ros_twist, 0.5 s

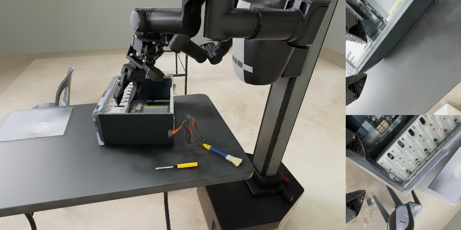R 504 -348 227, 63 -11 -77, 40 -80 45, 52. L 599 62 237, 38 0 -92, 76 57 32, 51. Camera 549 900 709, -15 -82 -55, -98 18 0

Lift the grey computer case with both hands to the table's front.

right_twist: {linear: {x: 0.011, y: -0.009, z: -0.053}, angular: {x: 0.01, y: -0.01, z: 0.01}}
right_gripper: {position: 0.053}
left_twist: {linear: {x: 0.006, y: -0.013, z: -0.057}, angular: {x: 0.00, y: -0.04, z: 0.00}}
left_gripper: {position: 0.052}
